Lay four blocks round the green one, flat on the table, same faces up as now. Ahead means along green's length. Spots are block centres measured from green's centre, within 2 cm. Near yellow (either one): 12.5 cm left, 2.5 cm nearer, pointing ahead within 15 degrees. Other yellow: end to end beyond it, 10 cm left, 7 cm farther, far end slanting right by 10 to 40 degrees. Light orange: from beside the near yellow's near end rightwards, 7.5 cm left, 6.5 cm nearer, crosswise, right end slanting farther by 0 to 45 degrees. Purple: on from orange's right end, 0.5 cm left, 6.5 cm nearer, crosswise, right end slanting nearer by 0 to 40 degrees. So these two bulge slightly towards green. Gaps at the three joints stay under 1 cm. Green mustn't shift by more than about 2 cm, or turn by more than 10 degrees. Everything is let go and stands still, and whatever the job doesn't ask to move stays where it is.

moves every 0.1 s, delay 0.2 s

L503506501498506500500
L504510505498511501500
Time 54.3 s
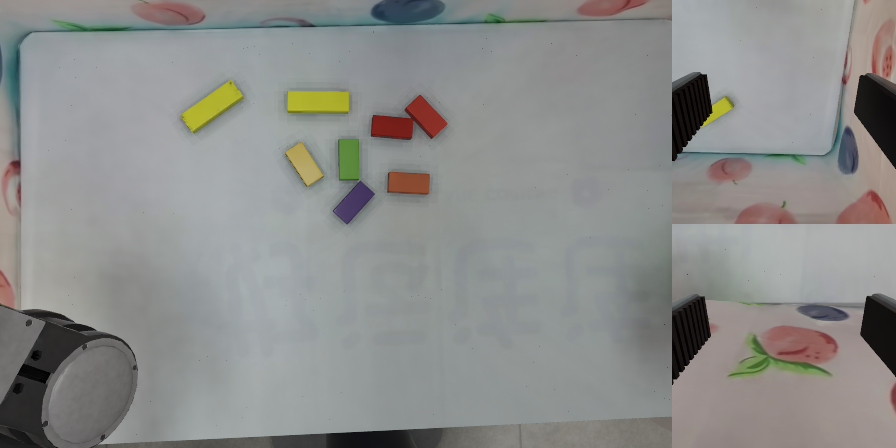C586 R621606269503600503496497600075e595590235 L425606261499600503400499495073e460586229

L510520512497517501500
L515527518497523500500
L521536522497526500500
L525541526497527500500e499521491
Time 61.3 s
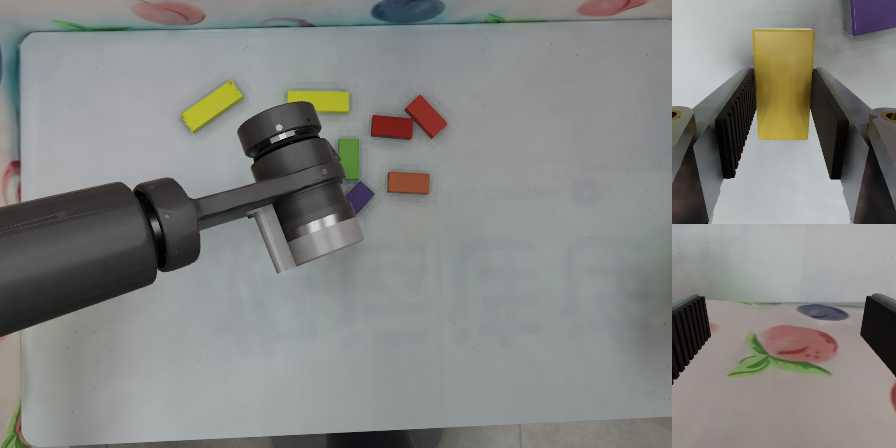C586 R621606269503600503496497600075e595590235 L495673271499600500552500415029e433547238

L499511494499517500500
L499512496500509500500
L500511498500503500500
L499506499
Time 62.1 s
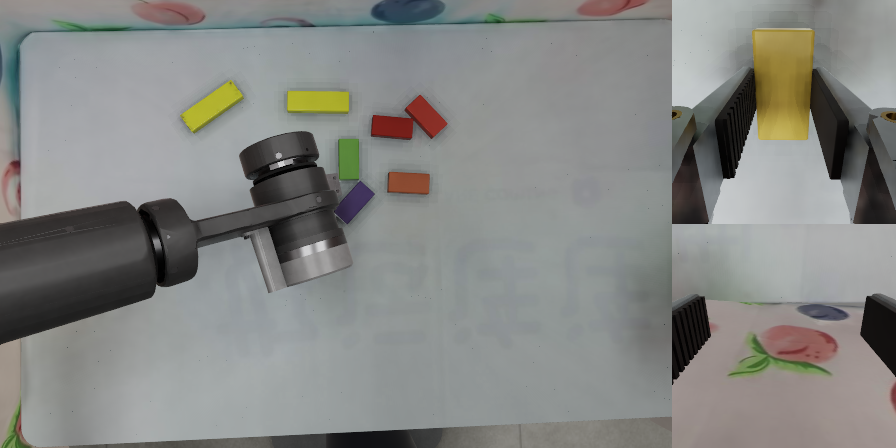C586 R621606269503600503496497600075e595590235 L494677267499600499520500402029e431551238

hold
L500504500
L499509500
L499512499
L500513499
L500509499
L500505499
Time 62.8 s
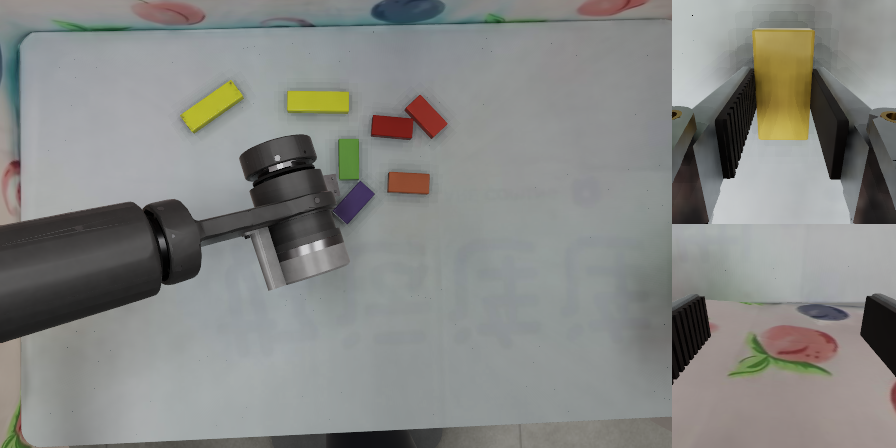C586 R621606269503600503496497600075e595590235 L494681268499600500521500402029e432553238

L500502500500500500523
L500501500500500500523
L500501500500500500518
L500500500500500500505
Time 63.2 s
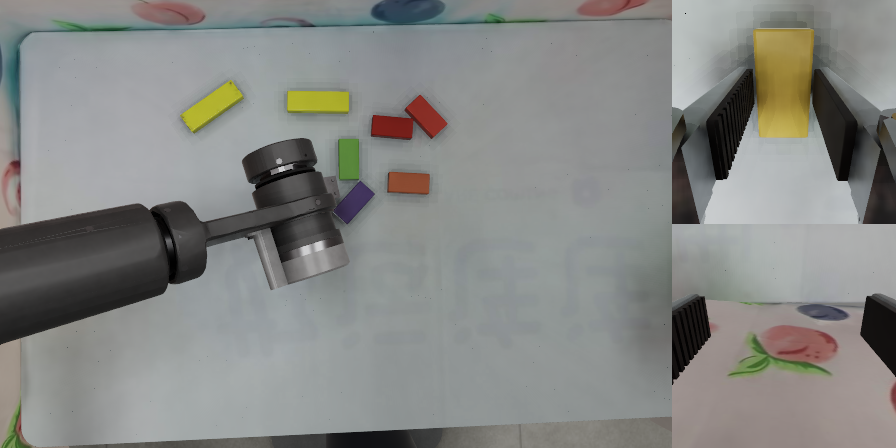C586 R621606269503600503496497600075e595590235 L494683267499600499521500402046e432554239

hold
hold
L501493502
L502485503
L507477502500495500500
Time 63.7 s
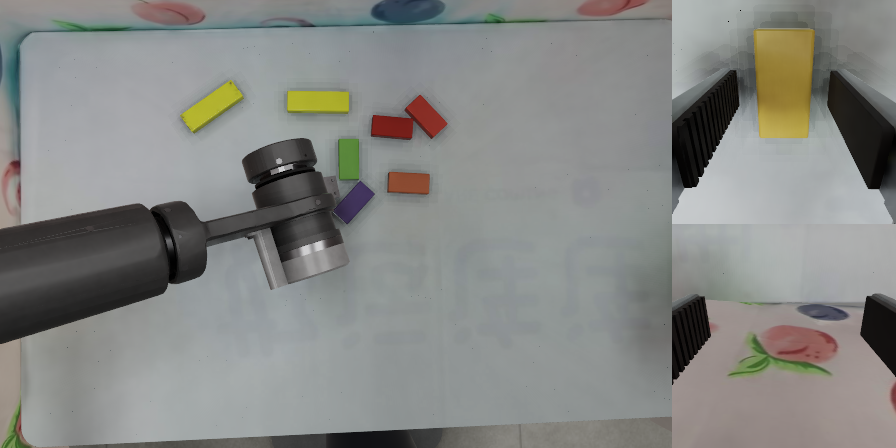C586 R621606269503600503496497600075e595590235 L494683267499600499520499402049e432553238

L511472501500490500500
L524477499501478500500
L535481498501468500500
L538494497501469500500
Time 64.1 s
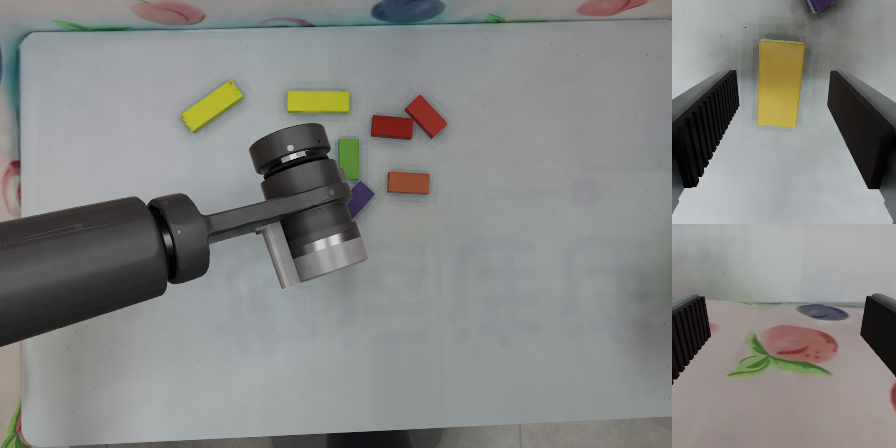C586 R621606269503600503496497600075e595590235 L499673268499600499540499408049e436549238

L536505499501471500500
L522509498500483500500e518515497
L510509498500494500500e505515500
L503506498
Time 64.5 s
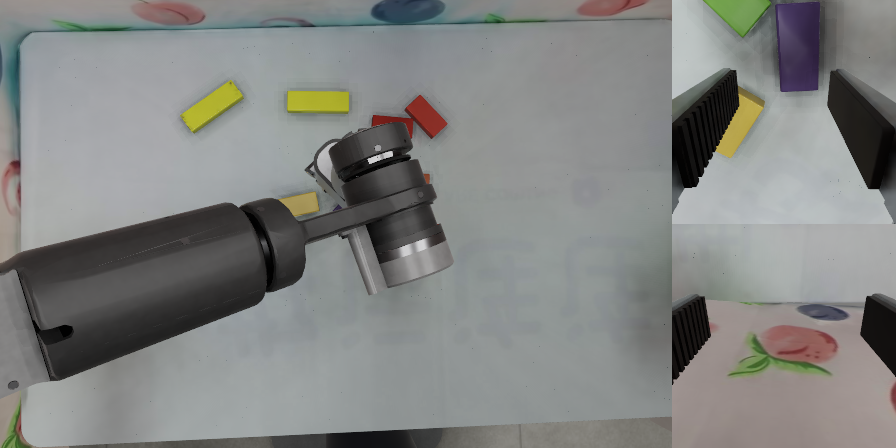C586 R621606269503600503496497600075e595590235 L512673267499600500572501430049e447549237

hold
hold
hold
L500508500
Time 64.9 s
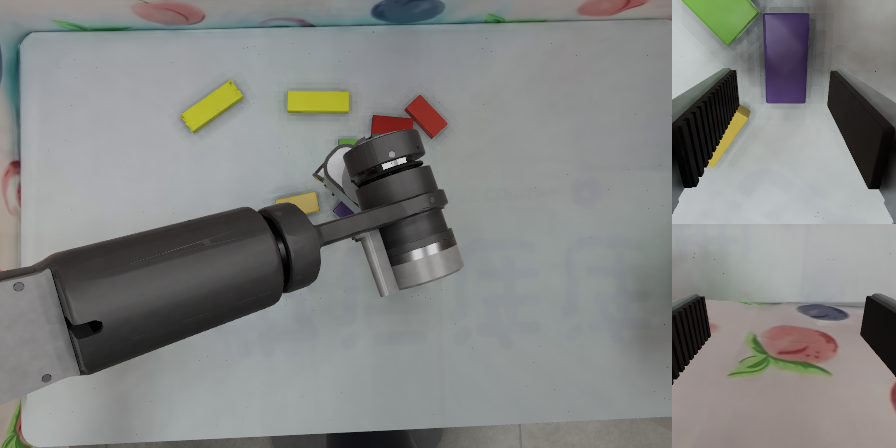C586 R621606269503600503496497600075e595590235 L513674267499600500573500432049e448552237

L500516500
L499521499
L499522498
L500516498e499518500
L500509499e497515500
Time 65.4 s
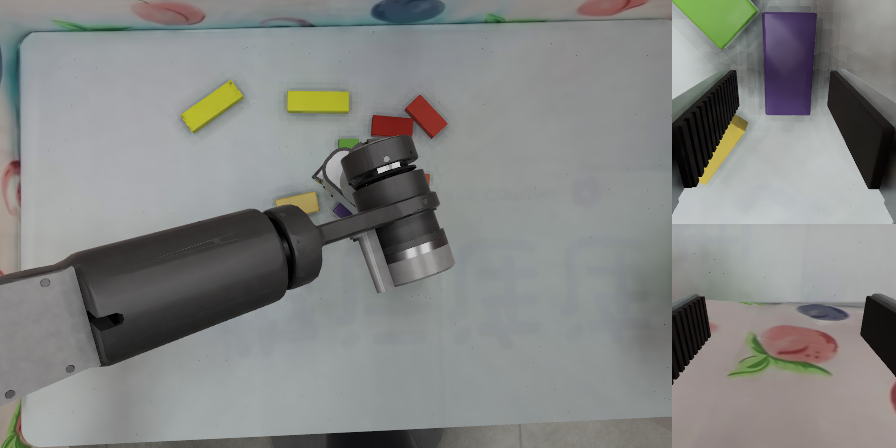C586 R621606269503600503496497600075e595590235 L512681267499600500574500432049e449556237

L501505498499500499476
L500502499499500500476
L500500500500500500483
hold
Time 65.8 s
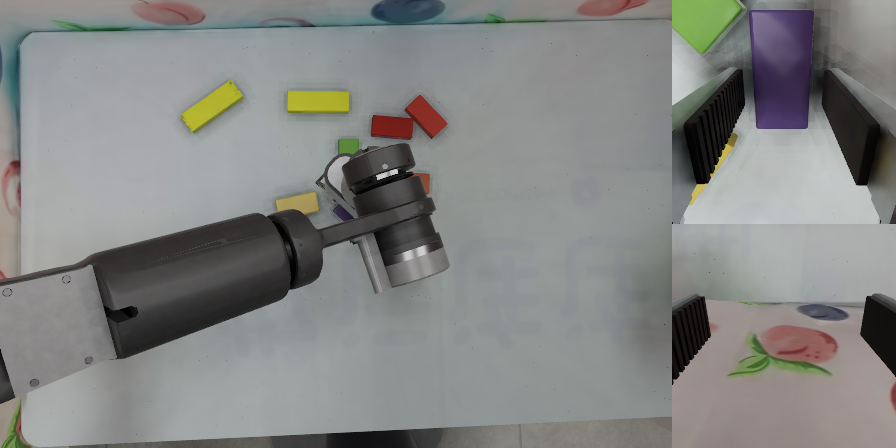C586 R621606269503600503496497600075e595590235 L513684267499600499573500432029e449560236

hold
hold
hold
L500490500500500500495
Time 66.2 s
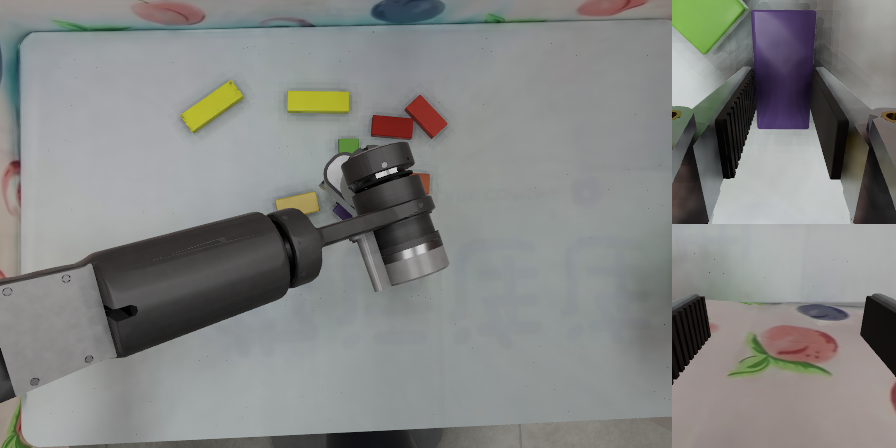C586 R621606269503600503496497600075e595590235 L513684267499600499573500432029e448560237

L500480500500500500507
L499474502500507500500
L498472502500514500500
L498483502501522500500
L497494502501528500500e490505502
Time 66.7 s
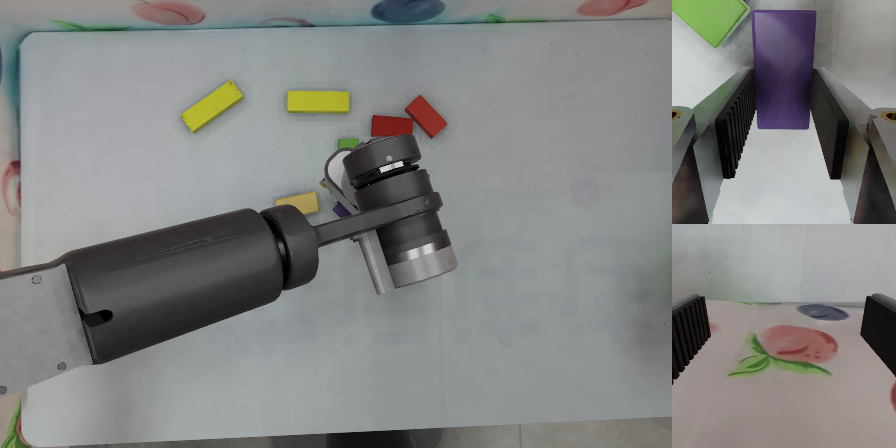C586 R621606269503600503496497600075e595590235 L512675267499600499565500424029e446557237

L496499501500531500500e489511502
L496501499499534499500
L496501500499533499500
L495501500500531500500
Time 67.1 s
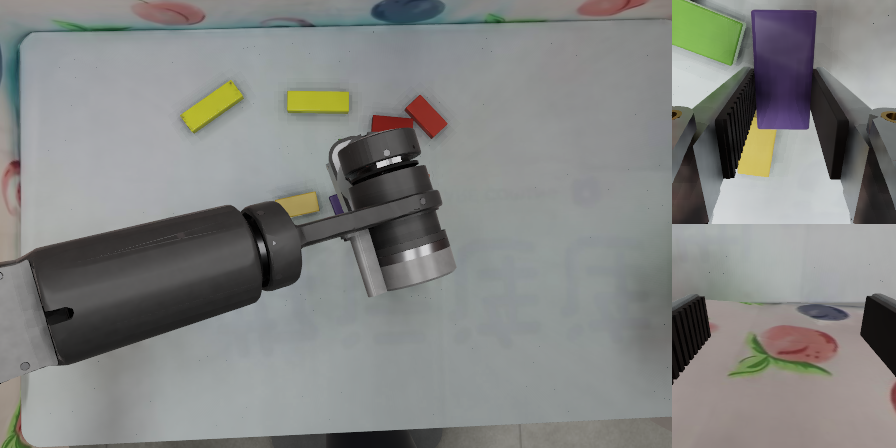C586 R621606269503600503496497600075e595590235 L511673268499600500529500404029e443557237

L496506501500525500500
L497511500500520500500
L498513500500511500500
L499511499500503500500
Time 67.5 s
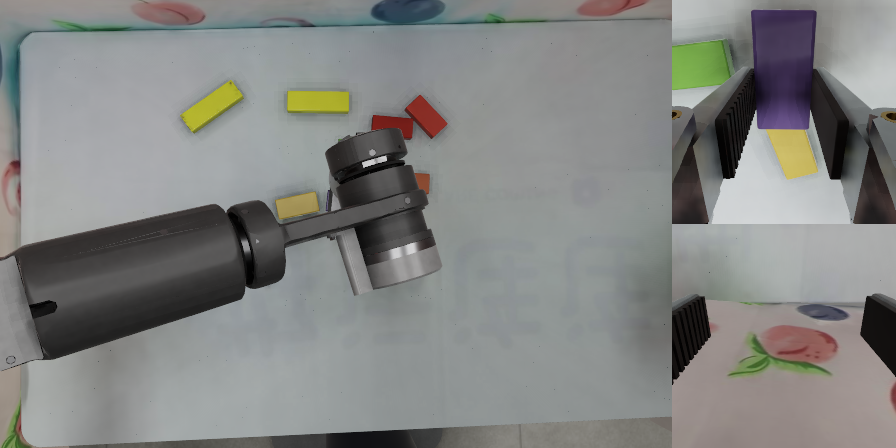C586 R621606269503600503496497600075e595590235 L509675268499600500482500402029e441559238

L500506499
L500502500
hold
hold
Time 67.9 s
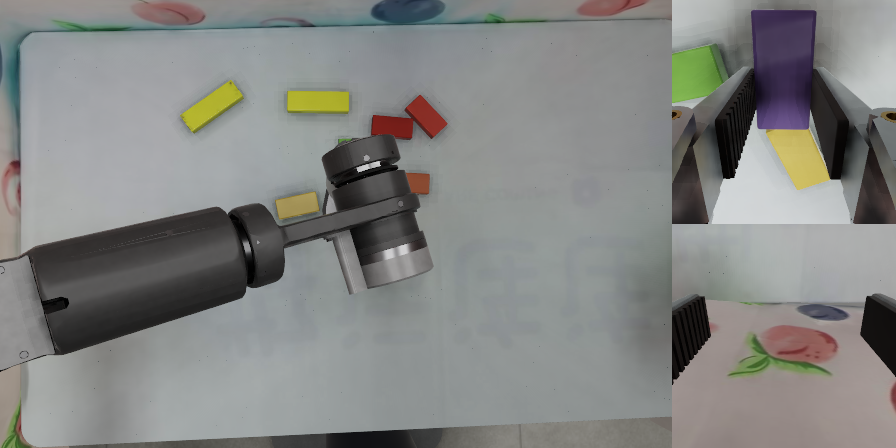C586 R621606269503600503496497600075e595590235 L509678267499600500479500402029e441561238

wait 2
L500505500
L500510499500501500500
L499512499
L499513499
L500509500
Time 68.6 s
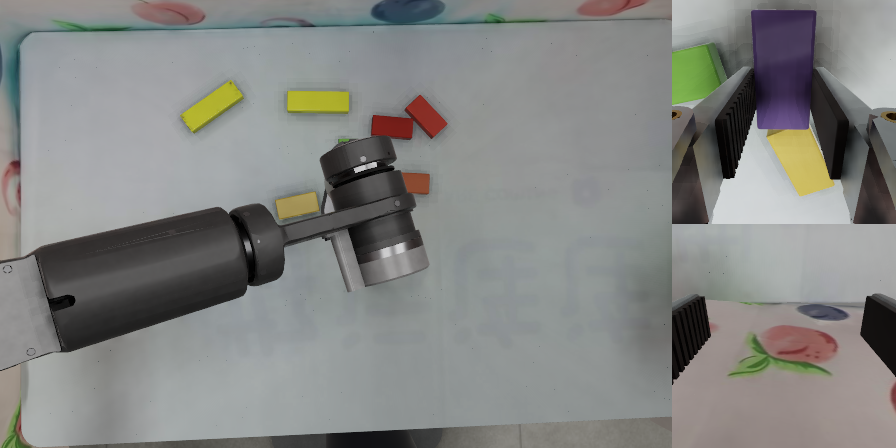C586 R621606269503600503496497600075e595590235 L509680268499600500479500402029e441563237

L500505499
L500502500500500500514
L500501500500500500513
L500501500500500500510
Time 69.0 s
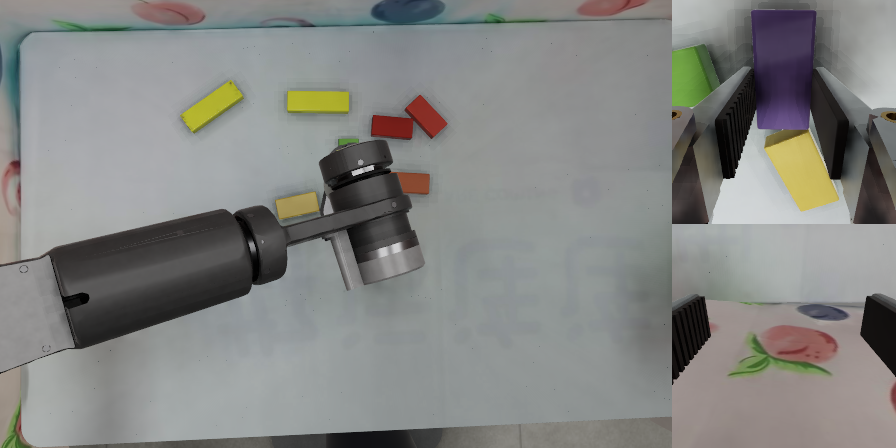C586 R621606269503600503496497600075e595590235 L509684268499600500479500402031e442565237

Le500505499
hold
hold
hold
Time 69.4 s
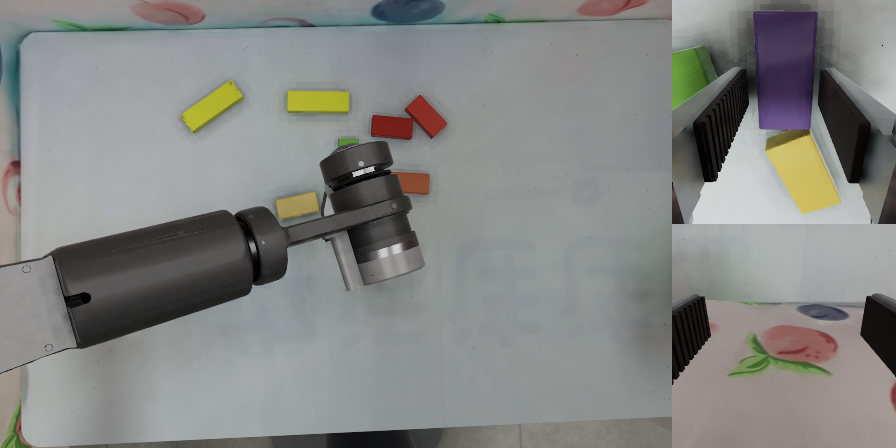C586 R621606269503600503496497600075e595590235 L509684268499600500478500402039e442566237

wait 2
L501491501
L502483502
L501476507
L499471511501499500500
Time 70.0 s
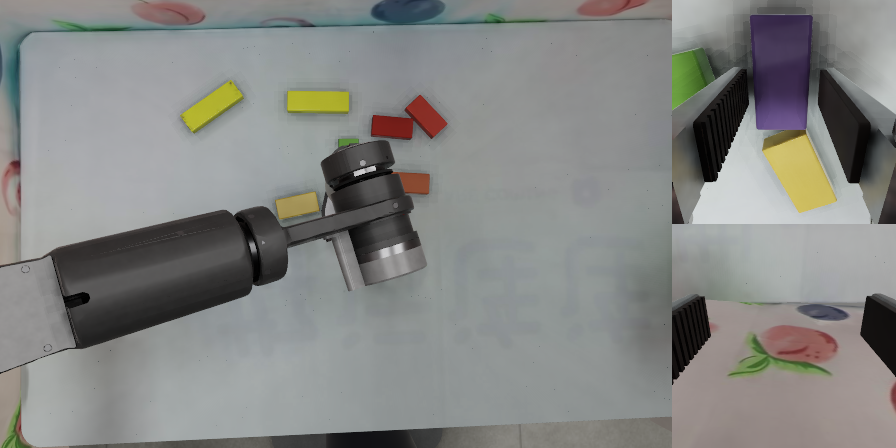C586 R621606269503600503496497600075e595590235 L509682267499600500479500402039e441565237

L496473523502496498513
L493478534503495497513
L490489543503494497510
L491496550504493497500
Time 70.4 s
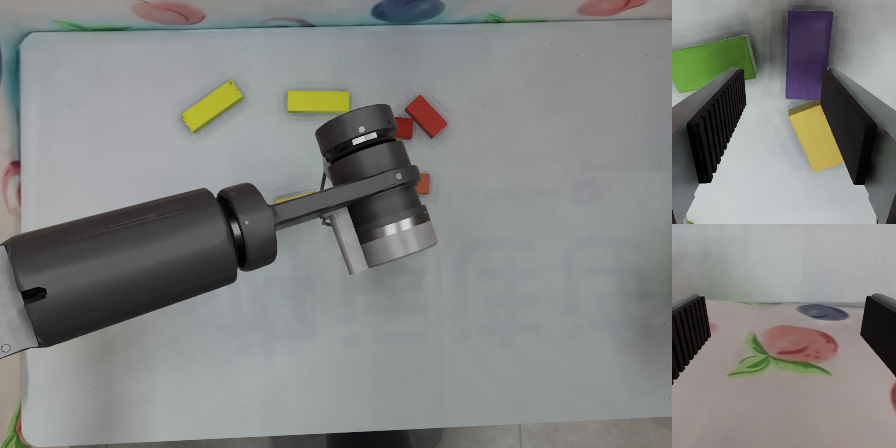C586 R621606269503600503496497600075e595590235 L508671276501600502482502402048e440560238

L491500550504492497500
L491501549503492496500
L493506541502493497500
L495510531502495498500
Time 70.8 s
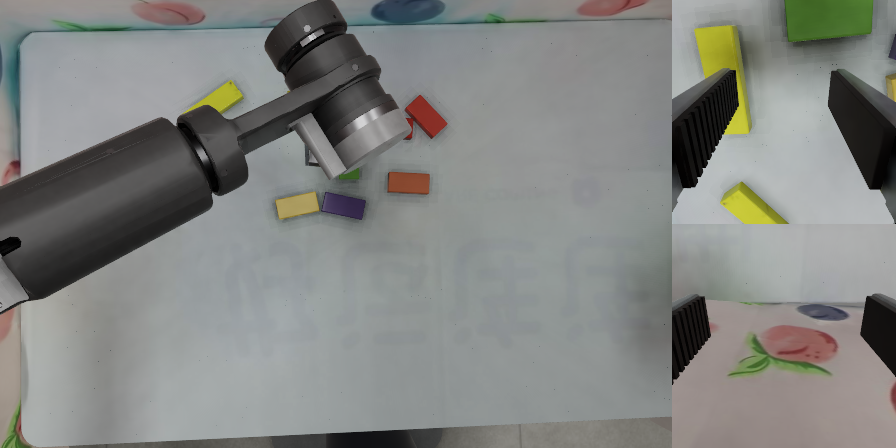C586 R621606269503600503496497600075e595590235 L503669295505600507492508401050e440561238

L498511516501497498500
L499510506
L500506501
L500502500
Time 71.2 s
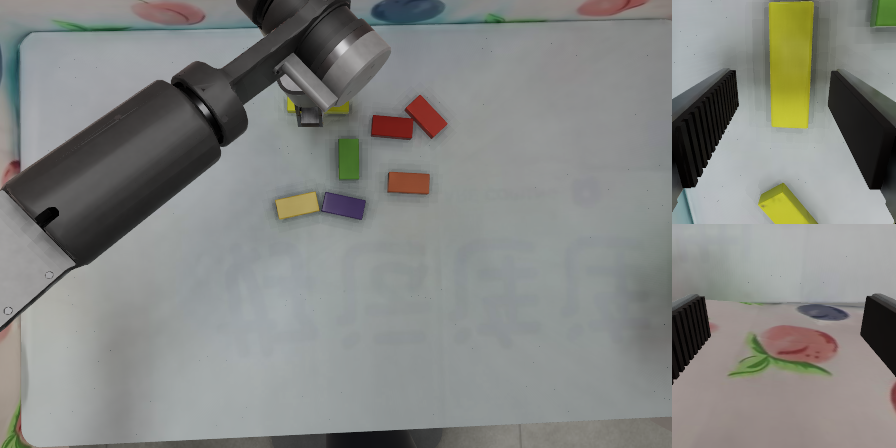C586 R621606269503600503496497600075e595590235 L501673306508599510498510401050e445567236

L500500499
hold
L500509500
L500517500500500499500
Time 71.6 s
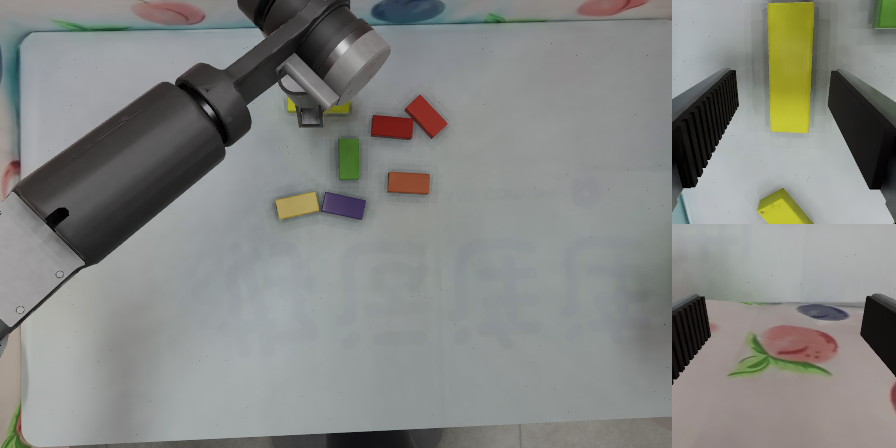C586 R621606269503600503496497600075e595590235 L501673306508599510498510401050e446569236

L500522498
L499523498499500499500
L500517498
L501510498
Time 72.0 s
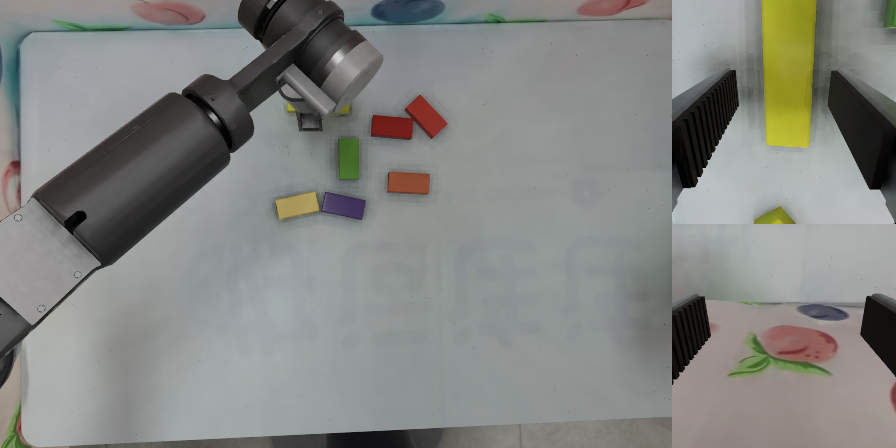C586 R621606269503600503496497600075e595590235 L501681306509599510498510401050e447572235

L501504499500500500475
L500502499500500500475
L500501500500500500482
hold
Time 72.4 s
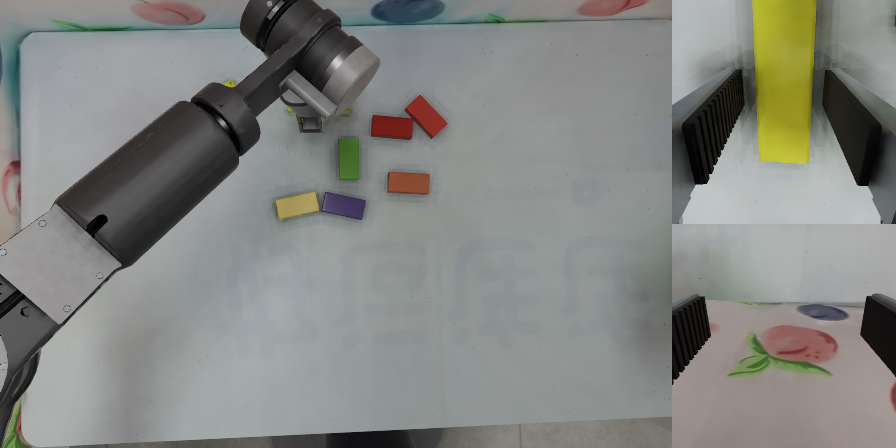C586 R621606269503600503496497600075e595590235 L501683306510599510498510401030e448575234

hold
hold
L500500499499500500506
L500490499
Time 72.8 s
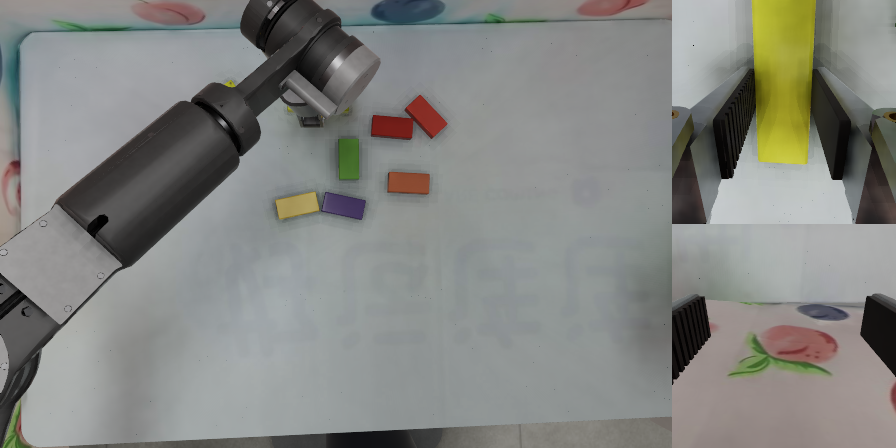C586 R621606269503600503496497600075e595590235 L501683306510599510499510401030e448574234

L500480499
L497473500500494500500
L493471502500488501500
L490482501499481501500
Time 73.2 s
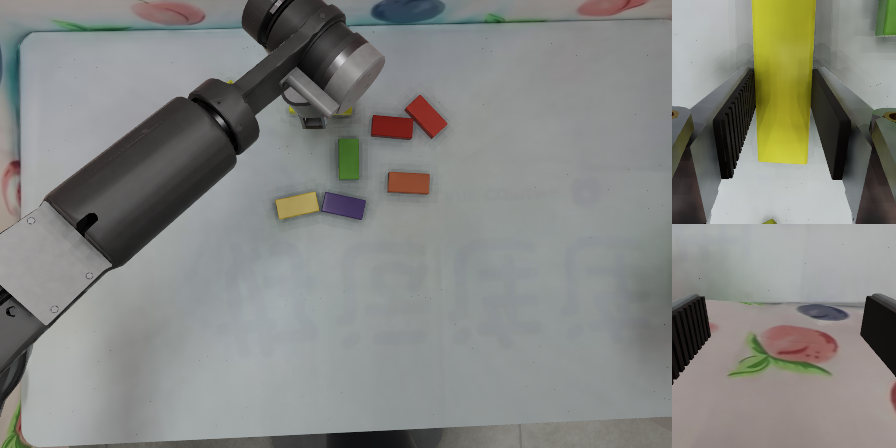C586 R621606269503600503496497600075e595590235 L502678305509599509503509400030e446571235

L487492500499474501500
L484498498499470501500
L483499497500467501500
L482498497500466501500
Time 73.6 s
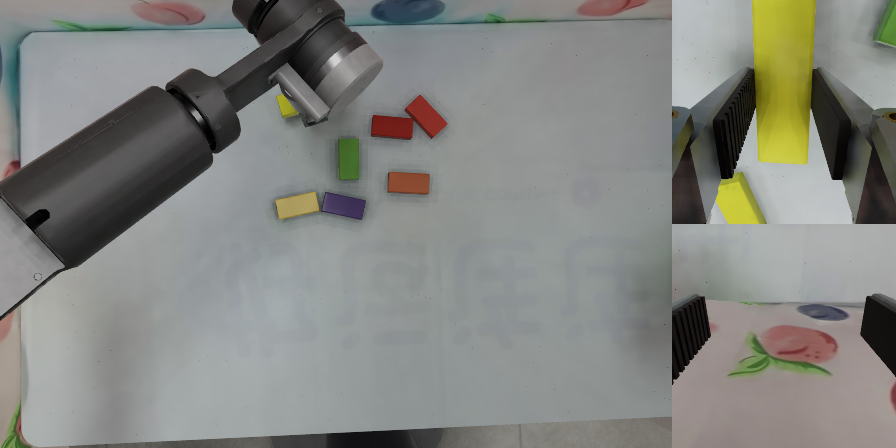C586 R621606269503600503496497600075e595590235 L497674304504599510540507408030e442565237

L482498497500467501500
L483499498501468501500
L485500498502471501500
L488505498502477500500
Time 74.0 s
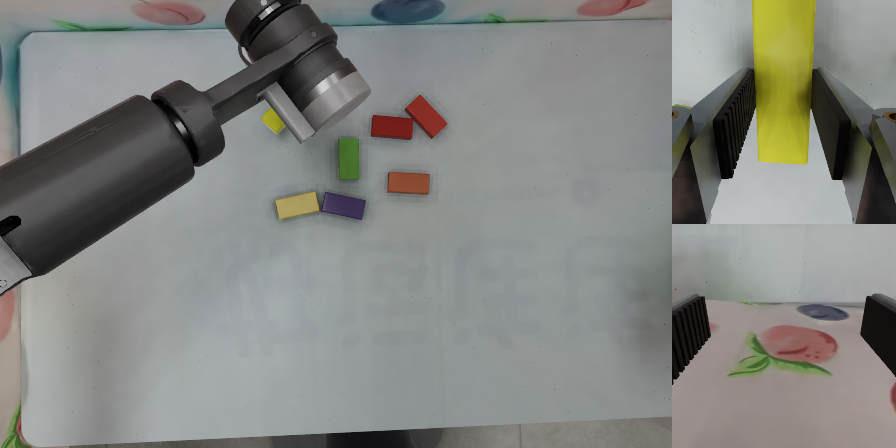C586 R621606269503600503496497600075e595590235 L490674302498599511581508441030e439562238

L490510499501483500500
L493511499500491501500
L498509500500497501500
L500505500
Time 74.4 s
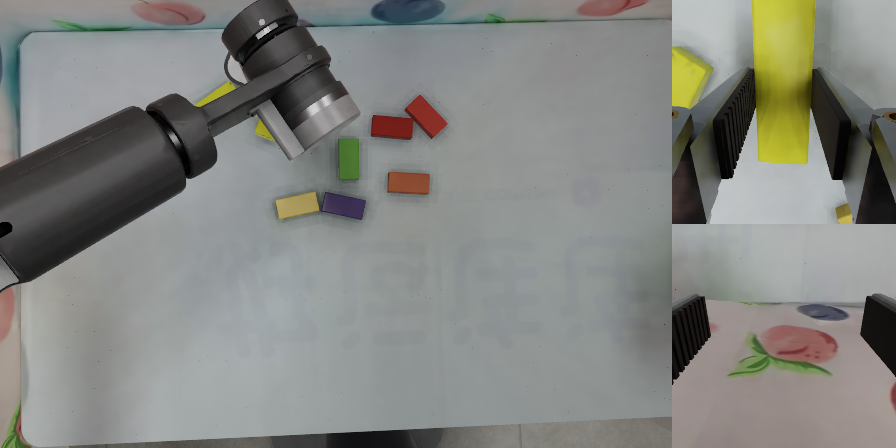C586 R621606269503600503496497600075e595590235 L485676301494599512593510465030e438561238

hold
hold
hold
hold
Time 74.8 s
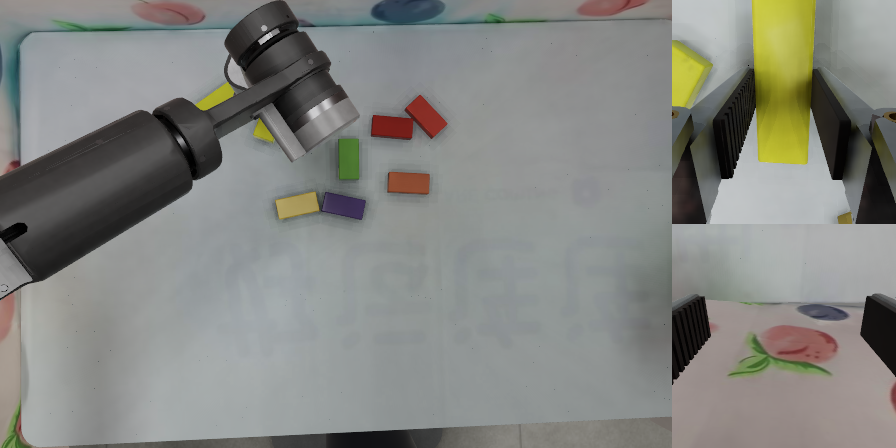C586 R621606269503600503496497600075e595590235 L485678302493599512593511466030e438563238

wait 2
L499505500
L500510500
L500513500
L500513500
L500509499
L500505499
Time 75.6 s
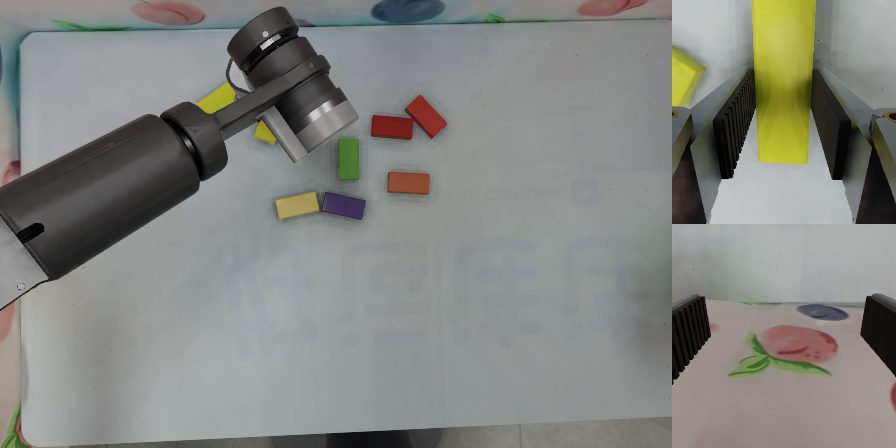C586 R621606269503600503496497600075e595590235 L485682302493599512593510466030e439565237

L500502500500500500522
L500501500500500500522
L500500500500500500517
L500500500500500500505
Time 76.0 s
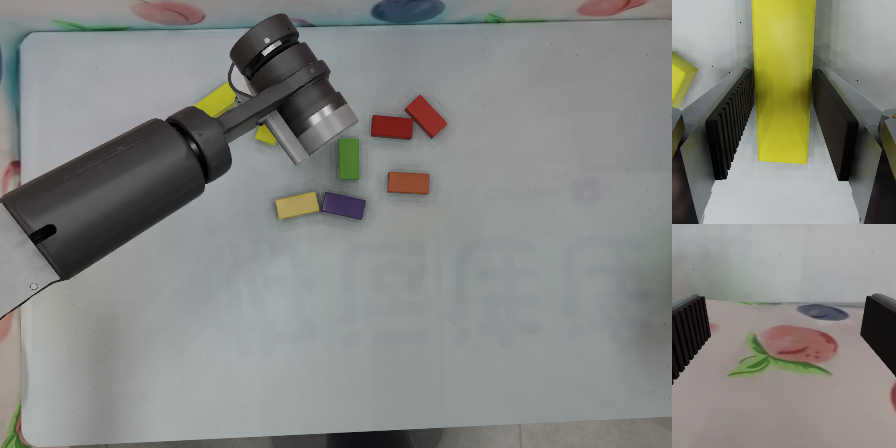C586 R621606269503600503496497600075e595590235 L485683301493599512593510466040e440567237

hold
hold
L501492501
L501484503
L494476504499504500500
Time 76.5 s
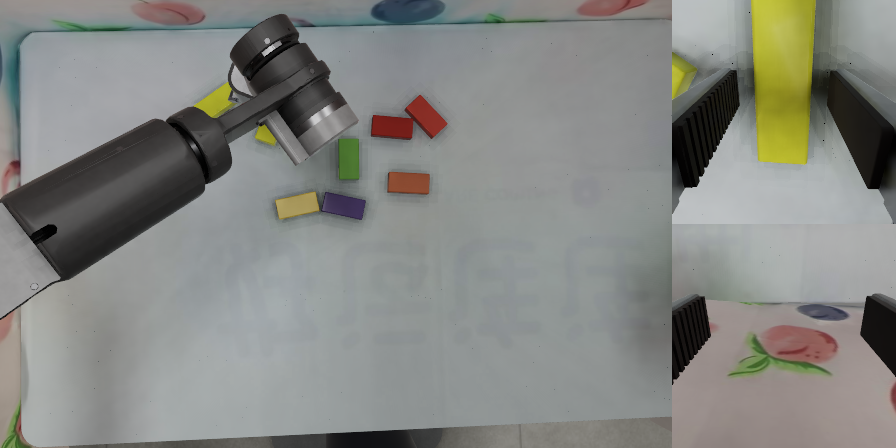C586 R621606269503600503496497600075e595590235 L485683301493599511593510466049e439565237

L488473504498509501500
L470475507495520503500
L457480507493530504500
L455494509492529503500
